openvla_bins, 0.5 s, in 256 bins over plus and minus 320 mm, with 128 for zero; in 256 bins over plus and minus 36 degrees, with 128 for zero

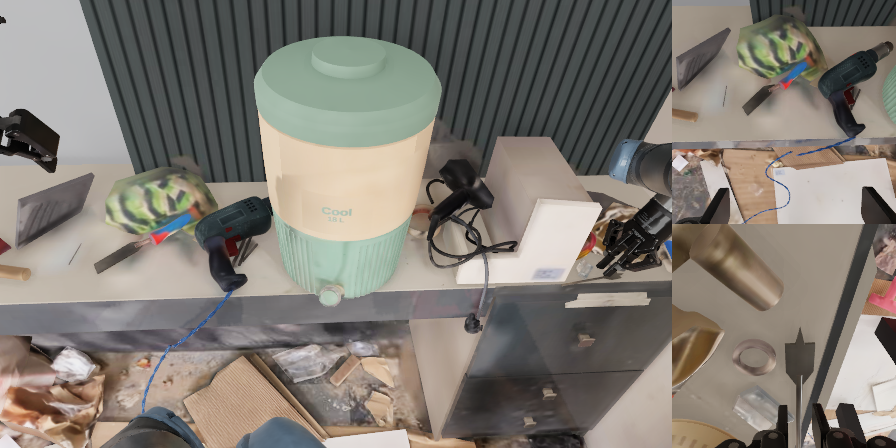R 581 94 1014, -45 73 52, 22 65 -73, 20. L -388 -69 574, -2 33 94, 100 -2 3, 88. Camera 774, 3 -74 -68

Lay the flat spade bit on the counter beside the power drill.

128 128 128 128 128 128 58 128 128 128 128 128 128 255
